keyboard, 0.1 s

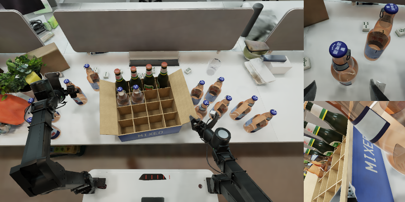R 198 742 313, -49 24 84, 56 82 9, 4. L -433 665 436, -12 63 77, 99 1 15, 61. Camera 896, 0 87 48, 100 0 0

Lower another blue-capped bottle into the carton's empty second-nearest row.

R> x4 L> a3 w1
